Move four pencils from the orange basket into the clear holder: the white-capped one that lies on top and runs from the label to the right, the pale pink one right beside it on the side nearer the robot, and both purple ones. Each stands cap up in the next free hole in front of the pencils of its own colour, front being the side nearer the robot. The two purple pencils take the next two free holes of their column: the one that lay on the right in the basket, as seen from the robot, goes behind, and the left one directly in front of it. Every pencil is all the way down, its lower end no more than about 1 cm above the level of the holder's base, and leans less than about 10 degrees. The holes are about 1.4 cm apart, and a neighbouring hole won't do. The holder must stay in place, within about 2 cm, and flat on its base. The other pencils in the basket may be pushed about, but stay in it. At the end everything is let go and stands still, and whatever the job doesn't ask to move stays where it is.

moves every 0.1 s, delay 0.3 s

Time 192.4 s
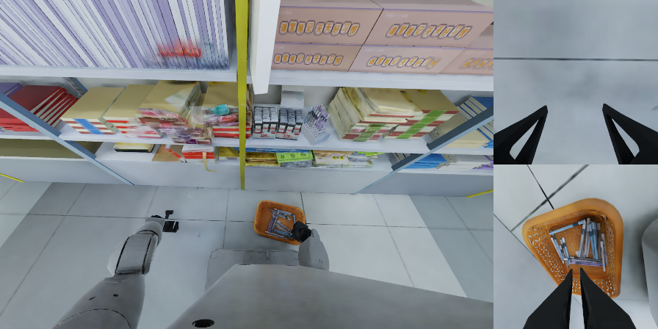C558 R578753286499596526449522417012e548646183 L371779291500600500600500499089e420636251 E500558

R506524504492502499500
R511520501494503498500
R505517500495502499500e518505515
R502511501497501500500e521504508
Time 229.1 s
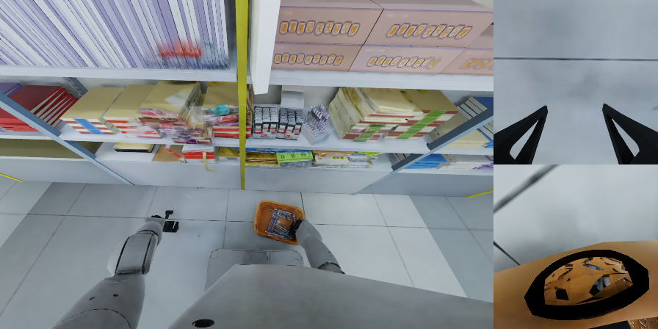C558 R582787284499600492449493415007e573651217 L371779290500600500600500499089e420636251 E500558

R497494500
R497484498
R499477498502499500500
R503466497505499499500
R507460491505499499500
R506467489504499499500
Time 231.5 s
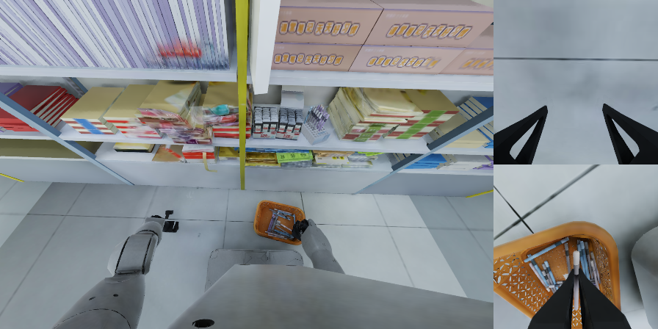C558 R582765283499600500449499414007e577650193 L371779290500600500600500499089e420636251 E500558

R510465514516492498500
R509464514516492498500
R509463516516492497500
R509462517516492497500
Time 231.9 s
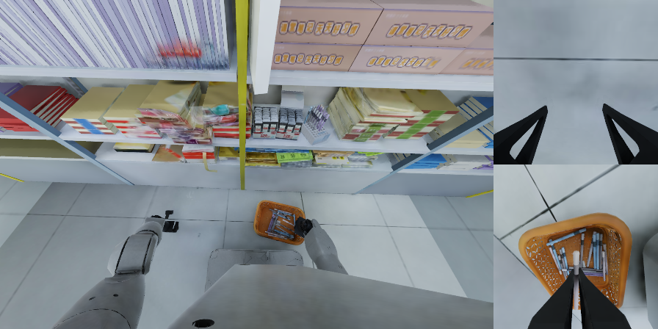C558 R583754291500598518456516412007e580648186 L371779290500600500600500499089e420636251 E500558

R508463517516492496500
R509463516517493495500
R508463516516493495500
R507464515516492495500
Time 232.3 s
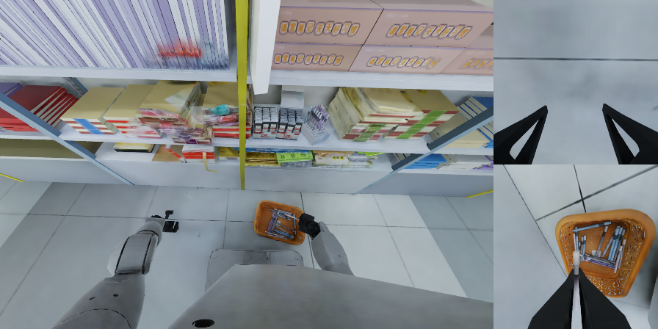C558 R586738299500591541466539414007e584645177 L371779290500600500600500499089e420636251 E500558

R508463517516492494500
R509462517515492492500
R508461516513491490500e512495493
R506461515511490489500e513495495
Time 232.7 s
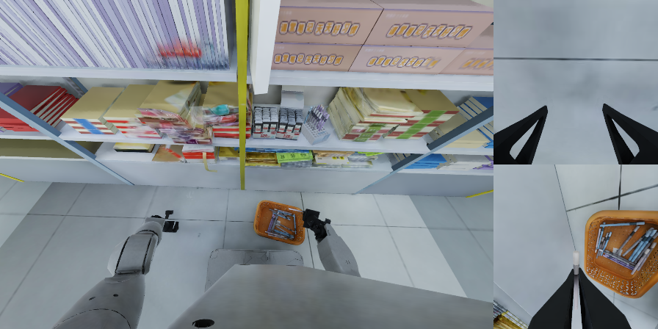C558 R589722307500578562478561424007e589642172 L371779290500600500600500499089e420636251 E500558

R505462514509489488500
R504464513508488487500
R505466512506488485500
R503468510504488485500
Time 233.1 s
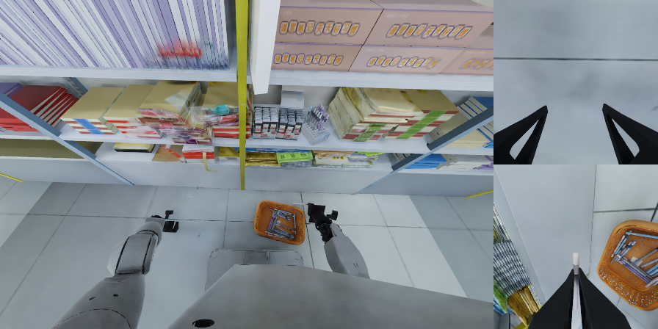C558 R592708314502567574494574433007e593640169 L371779290500600500600500499089e420636251 E500558

R502468509504488485500
R503467510504488485500e524493505
R503468510503489484500e523493506
R503469510503489484500
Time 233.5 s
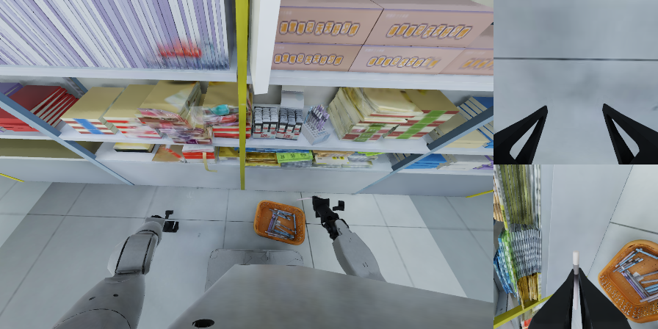C558 R594692320502559581522578442007e605636170 L371779290500600500600500499089e420636251 E500558

R503468511504489484500
R505466513504489484500
R503466513504489484500
R501466512504489483500e524491512
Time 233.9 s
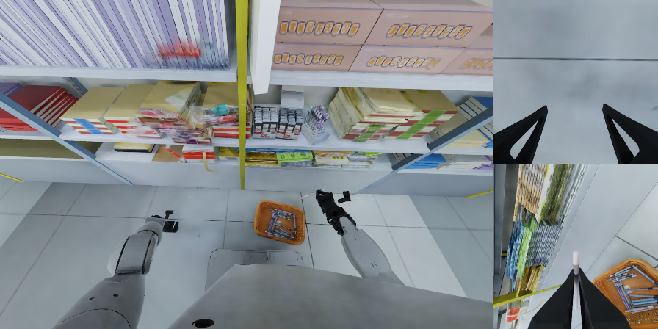C558 R595679323502556583547573450007e615632172 L371779290500600500600500499089e420636251 E500558

R502467511504490483500e522491512
R502467511504491484500
R503467512504490484500
R504465513504490483500
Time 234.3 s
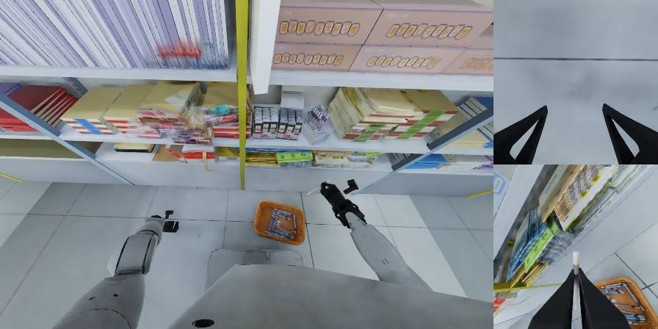C558 R597665328501552586570561462007e626627177 L371779290500600500600500499089e420636251 E500558

R503466512504491482500
R502466512504491483500
R503466512504491483500
R503466512504491482500e521485516
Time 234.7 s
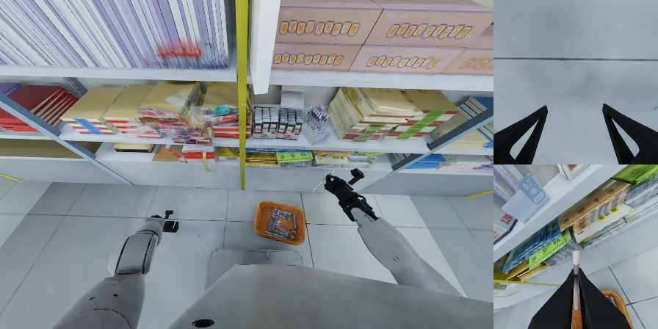C558 R598652332501547588586545475007e636622183 L371779290500600500600500499089e420636251 E500558

R503464512504492482500e519485517
R503462512505492483500
R502454512505492484500
R504446512504494484500
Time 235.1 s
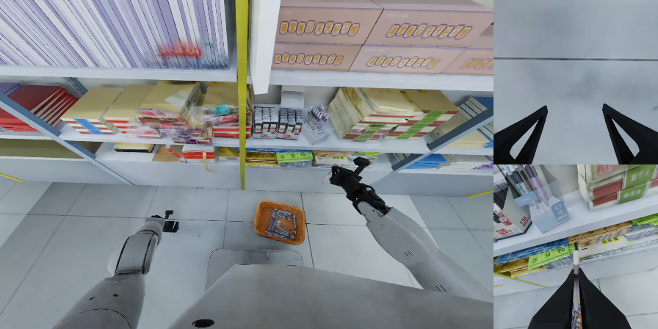C558 R599641336501544590596525486007e644615188 L371779290500600500600500499089e420636251 E500558

R501441510504496489500
R499443507503497495500e507494514
R499459503e500502508
R498472501
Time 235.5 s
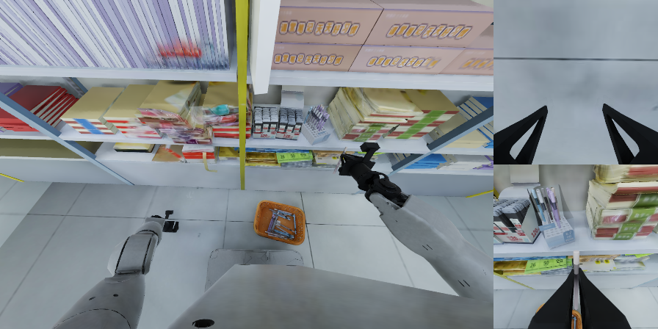C558 R601624340502540592600504496007e653607196 L371779290500600500600500499089e420636251 E500558

R497490499
R498497500
hold
hold
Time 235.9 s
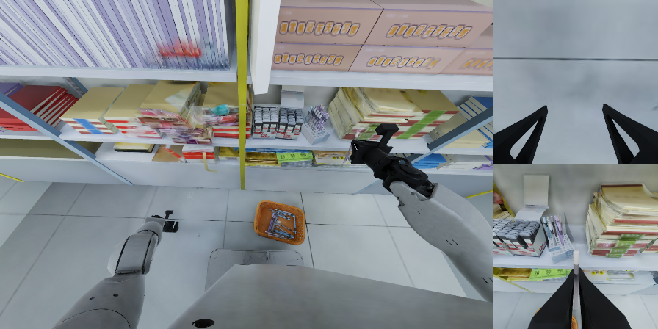C558 R601605342501537593600500499007e655605200 L371779290500600500600500499089e420636251 E500558

hold
hold
hold
hold
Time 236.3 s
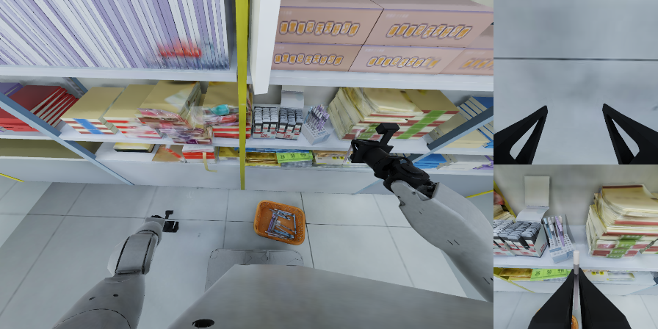C558 R601604343501537593600500499007e655605201 L371779290500600500600500499089e420636251 E500558

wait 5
R498496508506498500500
R497491516511495500500
R496487523514493501500
R499486528515493501500
R498483529517492501500
R498481530517492502500
R498483530517492503500e489518518
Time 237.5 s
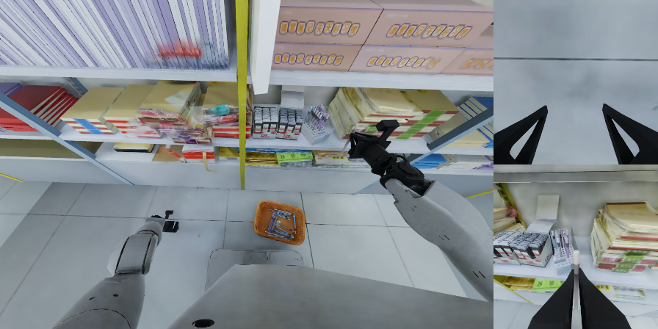C558 R598599349493522597600501507007e655605203 L371779290500600500600500499089e420636251 E500558

R498482530517492503500e485521520
R499490530515491504500
R499497530513488504500
R500504533507488502500
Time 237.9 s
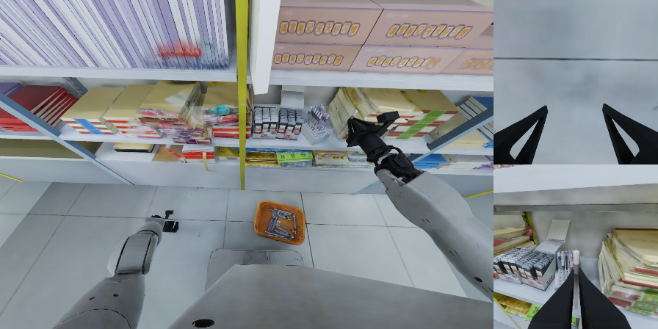C558 R596591360479498598598499521007e653608209 L371779290500600500600500499089e420636251 E500558

R498509535501489500500
R495509534497490499500
R496508531496491498500
R498505522497494498500
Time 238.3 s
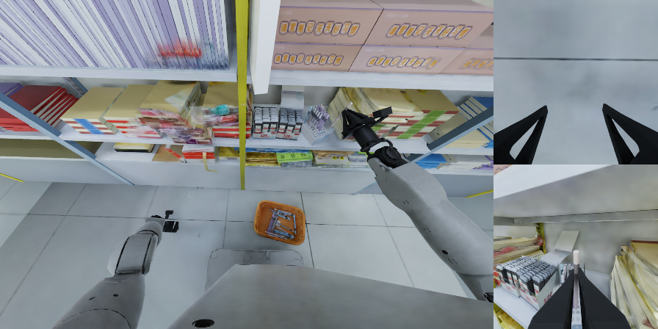C558 R595591370465484592593499536007e649613218 L371779290500600500600500499089e420636251 E500558

R498506518498496499500
R496509515498496499500
R494512513497496499500
R498508511498497499500
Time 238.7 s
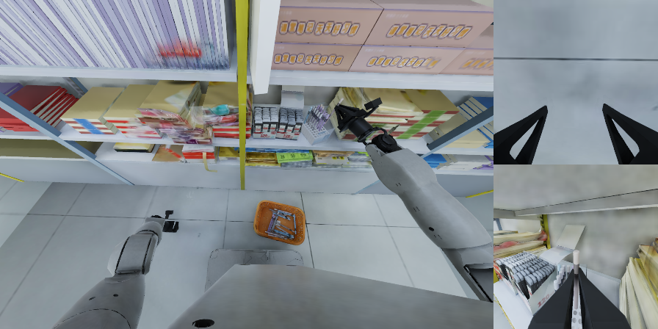C558 R593595382452490587588499548007e647613230 L371779290500600500600500499089e420636251 E500558

R499506509
R499506507500498499500e493507507
R497509505
R498510506500498500500
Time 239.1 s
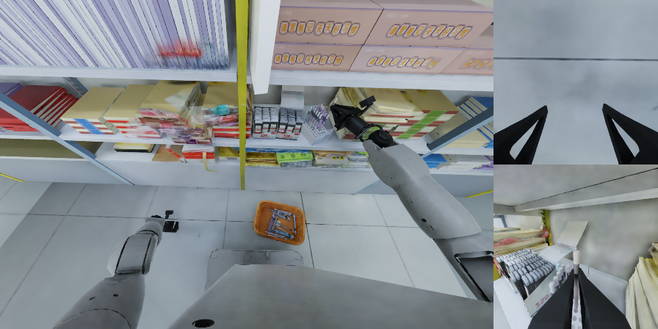C558 R591598387448493585585500553007e645614235 L371779290500600500600500499089e420636251 E500558

R498508506
R499506505500499500500
R498504502
R499504501
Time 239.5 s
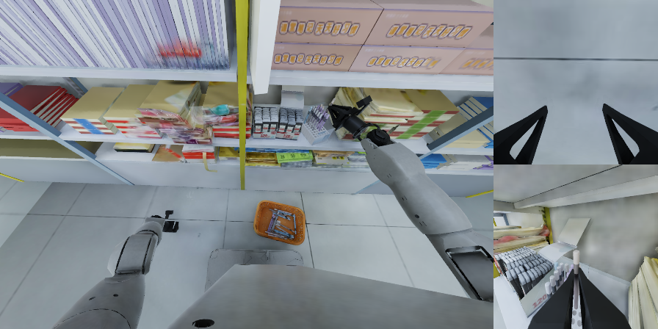C558 R590601389445494583584500555007e643615237 L371779290500600500600500499089e420636251 E500558

R500503501
R500503500
R500503500
R500503500
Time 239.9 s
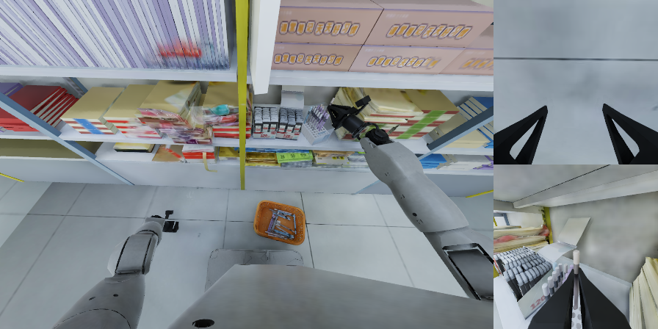C558 R590601390445494583583500555007e642615238 L371779290500600500600500499089e420636251 E500558

R500504500
R500504500
R500503500
R499503500
R499503500
R499503500
R500503500
R501502500
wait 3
R499504500
R498506500
R497508500
R496509500
R497509501
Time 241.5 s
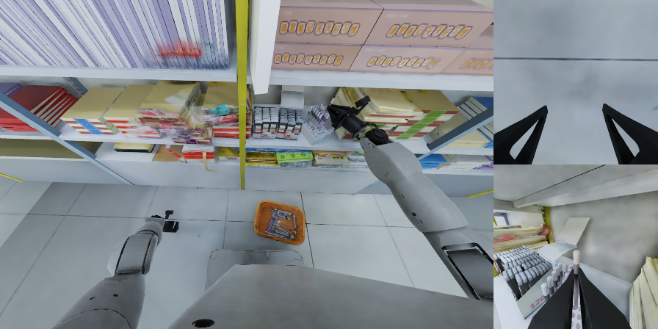C558 R590601390445494583583500556007e642615239 L371779290500600500600500499089e420636251 E500558

R498509502
R498510502
R498509502
R499510501
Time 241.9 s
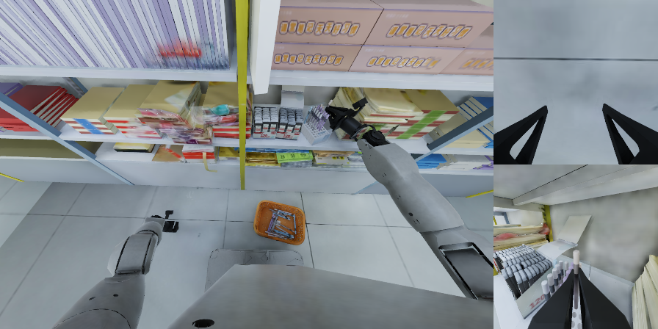C558 R589604390444494583583500556007e641616239 L371779290500600500600500499089e420636251 E500558

R499509501
R500505500
R499504500
R500502500
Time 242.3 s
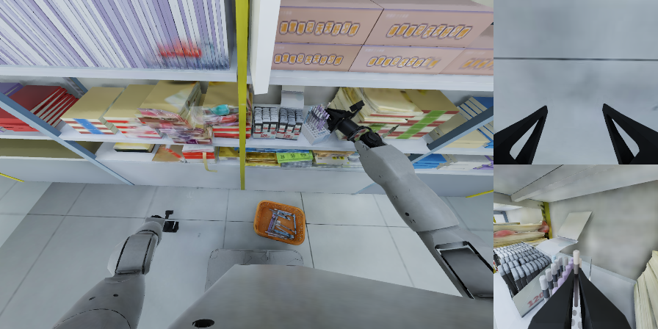C558 R589607391445494583583500556007e640617239 L371779290500600500600500499089e420636251 E500558

R500502500
R499503500
R500502500
R500502500
R500503500
R500502500
R500502500
R500502500
R500502500
R500503500
R499502500
R498504502498500498500
R497507503495500497500
R497505503496500497514
R498504501498500499506
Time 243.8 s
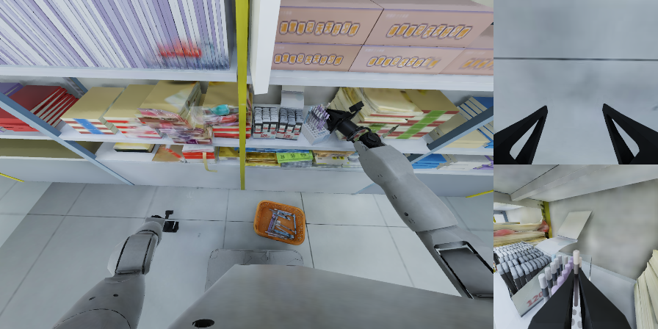C558 R589607391444494583583500556007e640617239 L371779290500600500600500499089e420636251 E500558

R500503500
R500503499
R500503499
R500503499
